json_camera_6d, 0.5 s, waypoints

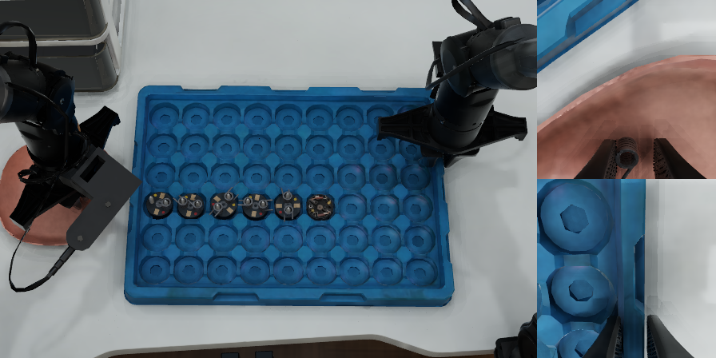R 203 -30 1041, 0 39 92, 100 1 0, 12. L -222 17 1033, 0 41 91, -57 75 -34, 18. Camera 970, 0 -40 -91
{"right": {"position": [0.203, -0.030, 1.041], "rotation": [0.010, -0.919, 0.395, 1.000, 0.010, 0.000], "gripper": 0.012}, "left": {"position": [-0.222, 0.017, 1.033], "rotation": [0.825, 0.515, -0.233, -0.565, 0.753, -0.338], "gripper": 0.018}}

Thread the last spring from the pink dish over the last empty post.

{"right": {"position": [0.203, -0.030, 1.041], "rotation": [0.010, -0.918, 0.396, 1.000, 0.010, -0.001], "gripper": 0.000}, "left": {"position": [-0.221, 0.015, 1.034], "rotation": [0.831, 0.509, -0.227, -0.557, 0.762, -0.329], "gripper": 0.017}}
